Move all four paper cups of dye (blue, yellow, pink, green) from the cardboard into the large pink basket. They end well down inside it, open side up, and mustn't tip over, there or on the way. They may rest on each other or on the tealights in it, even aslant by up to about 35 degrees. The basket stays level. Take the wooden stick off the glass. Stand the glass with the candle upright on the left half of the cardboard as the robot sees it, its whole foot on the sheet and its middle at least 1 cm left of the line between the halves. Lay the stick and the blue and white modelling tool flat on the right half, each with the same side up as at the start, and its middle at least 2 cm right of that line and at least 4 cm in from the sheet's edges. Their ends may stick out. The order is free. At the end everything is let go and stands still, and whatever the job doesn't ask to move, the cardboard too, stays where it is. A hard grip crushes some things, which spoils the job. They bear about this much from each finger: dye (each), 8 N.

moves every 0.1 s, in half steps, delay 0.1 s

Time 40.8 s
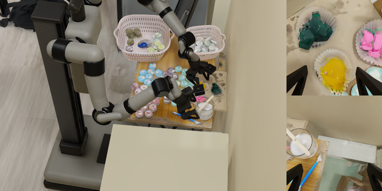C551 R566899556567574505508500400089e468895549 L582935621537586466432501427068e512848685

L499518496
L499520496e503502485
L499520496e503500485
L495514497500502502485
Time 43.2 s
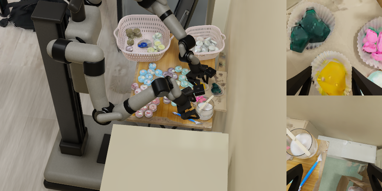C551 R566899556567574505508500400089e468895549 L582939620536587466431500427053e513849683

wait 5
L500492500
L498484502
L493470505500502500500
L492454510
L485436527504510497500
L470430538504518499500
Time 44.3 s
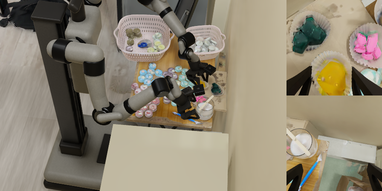C551 R566899556567574505508500400089e468895549 L581933619536586463430499429053e512845686

L460420548502526500500
L455414555502530500500
L448420562504532499500
L445428565504530499500
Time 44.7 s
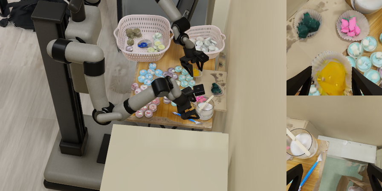C551 R566899556567574505508500400089e468895549 L572918627528586457418499443053e505832696

L444450561502522500500
L447466556500514498500
L452478549500510500500
L450486548500508500500
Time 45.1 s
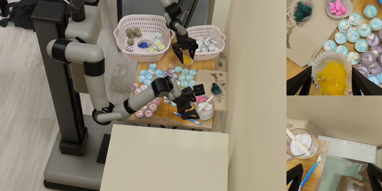C551 R566899556567574505508500400089e468895549 L561910638522586455410500456053e495821706

L450488550500508498500
L444494551500508500500
L445494553e440484537
L446490551500506500500e435484536
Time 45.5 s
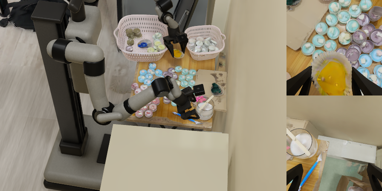C551 R566899556567574505508500400089e468895549 L550910647520586454408500461053e484817713

L442496551500506502500
L441502554500506502500
L436502552500506502500
L448492548500506498500
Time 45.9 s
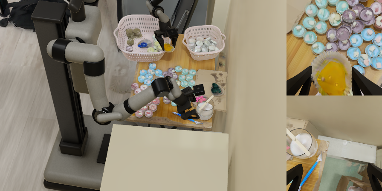C551 R566899556567574505508500400089e468895549 L539910657517587453406500465053e472814718

L448490550500506498500
L442494551500506500500
L444492551500504500500
L446492549500504500500
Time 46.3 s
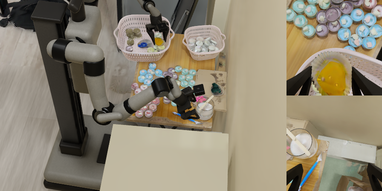C551 R566899556567574505508500400089e468895549 L528910667515587453405500469053e459811720

L446492547500506500500
L449494544500506500500
L469494528
L475494521498502500500
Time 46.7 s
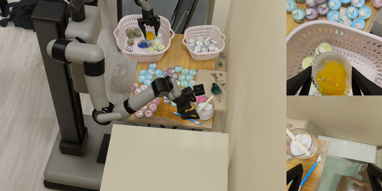C551 R566899556567574505508500400089e468895549 L518910677514587453404500472053e446810721

L473494517498504500500
L472496523
L477496520500502500500
L482496513
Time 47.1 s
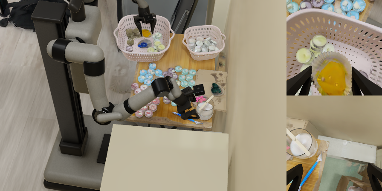C551 R566899556567574505508500400089e468895549 L514909681513587452403500474053e440809720

L485496509
L487496508500502500500
L489496508
L488498510
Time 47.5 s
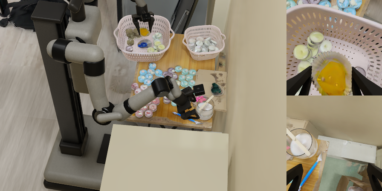C551 R566899556567574505508500400089e468895549 L511909682512586451403500476053e437809719

L486498513
L489498508
L495498505
L498498500
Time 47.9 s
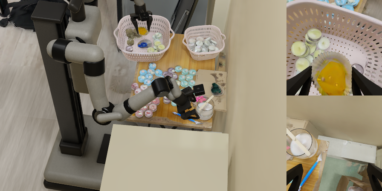C551 R566899556567574505508500400089e468895549 L509909684512586451403500476053e435809719

hold
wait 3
L495516495500504500500
L492534487500508500500
L492556477500510500500
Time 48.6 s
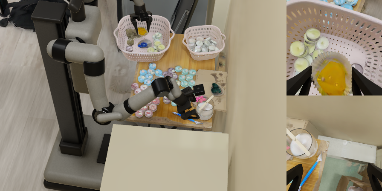C551 R566899556567574505508500400089e468895549 L509910684512586451403501477053e436809719

L488568470500510500500
L485564472500510502500
L485560476500510502500
L490556477500508500500
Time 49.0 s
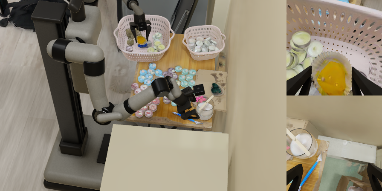C551 R566899556567574505508500400089e468895549 L507922679509587451401501484053e448811721

L486554478498508502500
L489532486
L495528493
L497528494
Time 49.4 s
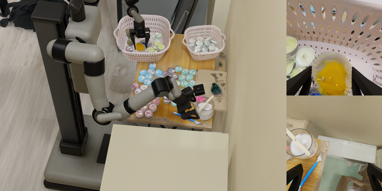C551 R566899556567574505508500400089e468895549 L506930676506586450401500489053e458814721

L497528496
L497522494
L500520498
L499518496
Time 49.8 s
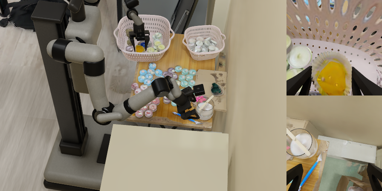C551 R566899556567574505508500400089e468895549 L505935676506587450401500489053e462817721

L499516496
L499510496
L502512498
L504514497
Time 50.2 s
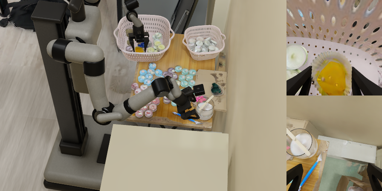C551 R566899556567574505508500400089e468895549 L504937676505587450401499489053e465818721

L504512497
L501504496500500498511
L503500495500500498511
L503500495500498498508
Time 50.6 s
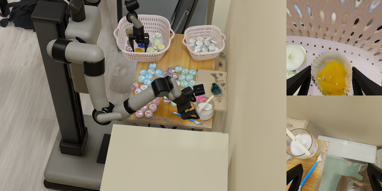C551 R566899556567574505508500400089e468895549 L504939677505587451401500489058e466819721

L503500495
hold
hold
hold
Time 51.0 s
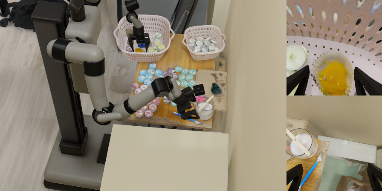C551 R566899556567574505508500400089e468895549 L505939677506587451401500489062e466819721

hold
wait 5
L500490500
L500482502
L500460502
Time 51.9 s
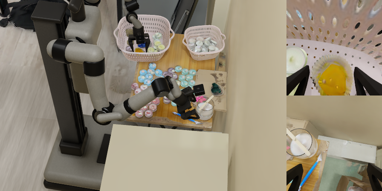C551 R566899556567574505508500400089e468895549 L505938675506586450401500489062e465819721

L501440508
L505414507
L501402508
L516404501502494498500
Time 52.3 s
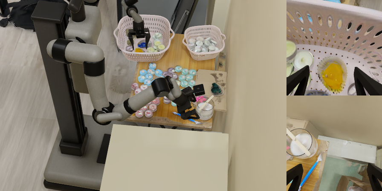C551 R566899556567574505508500400089e468895549 L505926674505586449401500489062e455813721

L531414492500490498500
L547442477500486498500
L557464465497484496500
L545482467498486498500
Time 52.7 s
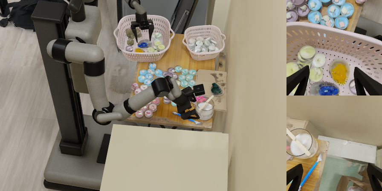C551 R566899556567574505508500400089e468895549 L511912672510586450402501481062e444810720

L549490467500486498506
L554498464500482498506
L561500454498482498500
L530506474498490502500
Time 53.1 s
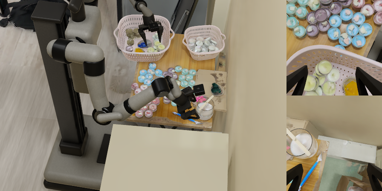C551 R566899556567574505508500400089e468895549 L523909664519584450405503470067e454811721

L533506478500490500500
L548504475500482500500
L562502460498480498500
L534504475498490500500e541518501
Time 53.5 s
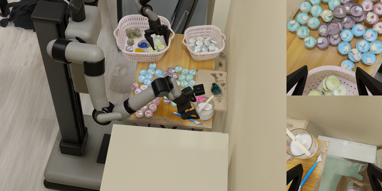C551 R566899556567574505508500400089e468895549 L532909657525583450408504460067e464813720

L531508480500490502506e539522501
L540510476500482502506
L552508460496480501500
L534504473498490500500
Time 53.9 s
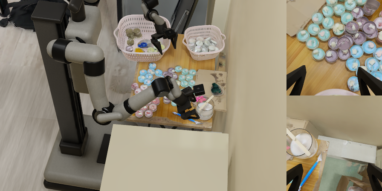C551 R566899556567574505508500400089e468895549 L541909651531582452413504451072e474817719

L535508479500488502500
L548506475500482500500
L562502460498482498500
L531504472498490500500
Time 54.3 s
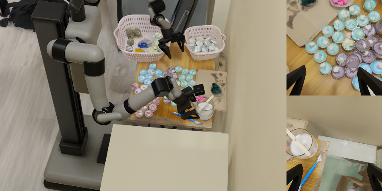C551 R566899556567574505508500400089e468895549 L551909645537581454419504442072e483821716

L535506477500488500500
L550504473500482500500
L561502458498482500500
L533502470498490500500
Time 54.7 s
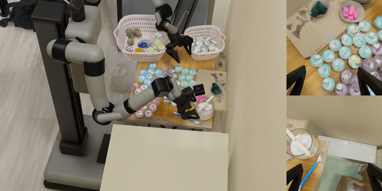C551 R566899556567574505508500400089e468895549 L560909638543579457425504434072e491826712

L532508476500488500500
L550508473498482500500
L559508459498480500500
L553518456498480498500
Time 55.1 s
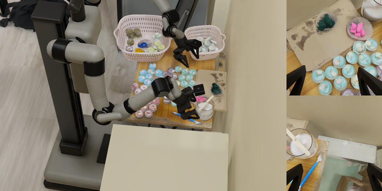C551 R566899556567574505508500400089e468895549 L570909632548578460433504426072e499831705

L550530460496476499500
L545524467498480498500
L558502463498480490510
L565498456494478487510
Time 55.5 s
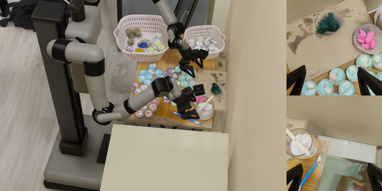C551 R566899556567574505508500400089e468895549 L577919626552579467446500416074e507831691

L545520465499480492506
L526510475499490494500e513492437
L525500479499492494500
L532498486497490494500
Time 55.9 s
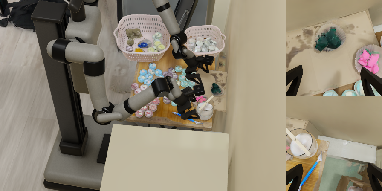C551 R566899556567574505508500400089e468895549 L583924620558577472457500410081e511829675

L530508495499488496500
L517514493500490498500
L513510492499494496500
L513504494499496496500
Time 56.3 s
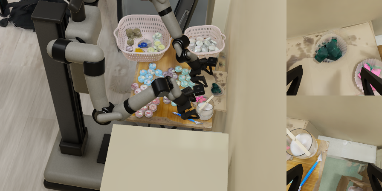C551 R566899556567574505508500400089e468895549 L588924618561575475463500407081e512830669

L511510502500494498500
L513510502500492498500
L514510499500492498500
L512506498
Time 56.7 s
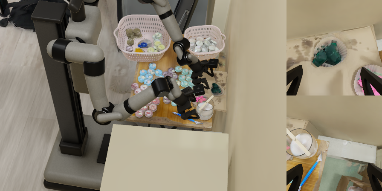C551 R566899556567574505508500400089e468895549 L590926617563574477467499406081e513832666

L506502501
L505500505
L505498507
L505498507
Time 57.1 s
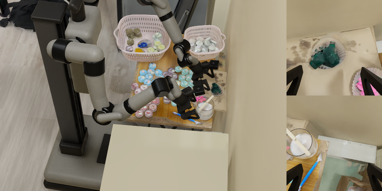C551 R566899556567574505508500400089e468895549 L591927616563574478467499405081e513833664

L505498507
L505498507
L503498504
hold
hold
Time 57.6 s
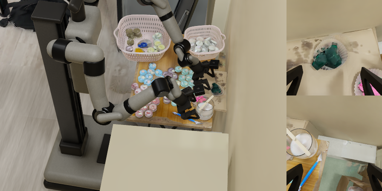C551 R566899556567574505508500400089e468895549 L591927617564574478468500405081e513833664

L508510499500494500500
L518522497500490500500
L521532490500490500500
L518536485500494502500
L512534488500494502500
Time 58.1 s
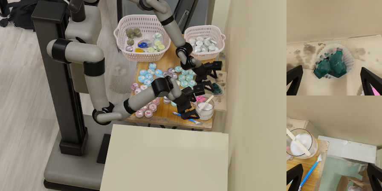C551 R566899556567574505508500400089e468895549 L596931617566573483475500403081e513837659

L504522489
L502518487
L506512489
L507514493
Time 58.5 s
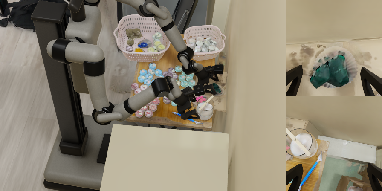C551 R566899556567574505508500400089e468895549 L598935617567573486478501402081e514843656

L504514489e502522502
L502510487e503520506
L502514498
L503516508
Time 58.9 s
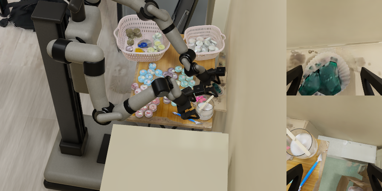C551 R566899556567574505508500400089e468895549 L600937614567573483476499403081e514846655

L504512501
L500504490498502502485
L495502485498504502485
L494502491498504502491
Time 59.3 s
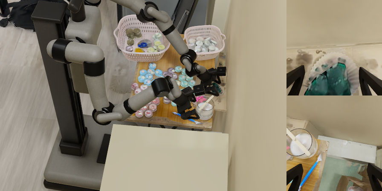C551 R566899556567574505508500400089e468895549 L601939616567573486478501402072e514848654

L495502493
L497502492
L497500494
L495502497
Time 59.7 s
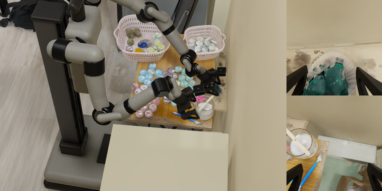C551 R566899556567574505508500400089e468895549 L601939616567573485478500403068e514848654

L497500496
L497500496
hold
hold
